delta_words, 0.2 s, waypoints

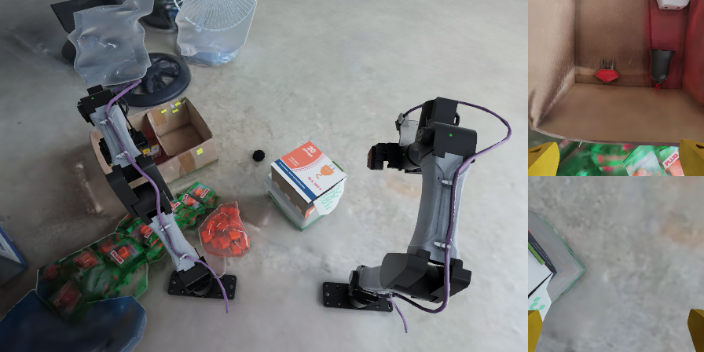R 345 590 437, 4 88 47, 100 1 -9, 93. L -415 688 535, -17 98 12, 82 7 57, 74. Camera 894, 0 83 56, 100 0 0

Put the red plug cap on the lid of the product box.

R right 0 L left 37 down 40 away 28 tipnear 2 cw 4 tipright 1 open 1
